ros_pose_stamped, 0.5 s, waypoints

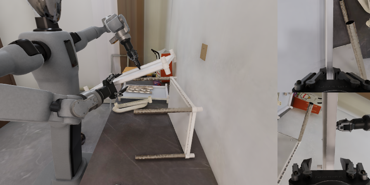R 402 -151 390, 48 87 7, -39 14 91, 63. L 463 100 387, 48 -17 -86, 25 97 -5, 14. Camera 514 -856 646, -5 91 -41, 100 6 0
right_pose: {position: {x: 0.4016, y: -0.1515, z: 0.3902}, orientation: {x: 0.029, y: 0.680, z: 0.657, w: 0.326}}
right_gripper: {position: 0.0630}
left_pose: {position: {x: 0.4633, y: 0.0997, z: 0.3869}, orientation: {x: 0.117, y: 0.958, z: -0.056, w: 0.256}}
left_gripper: {position: 0.0137}

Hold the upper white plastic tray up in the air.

right_pose: {position: {x: 0.4016, y: -0.1497, z: 0.3903}, orientation: {x: 0.028, y: 0.681, z: 0.657, w: 0.323}}
right_gripper: {position: 0.0000}
left_pose: {position: {x: 0.4637, y: 0.0999, z: 0.3871}, orientation: {x: 0.117, y: 0.958, z: -0.056, w: 0.256}}
left_gripper: {position: 0.0000}
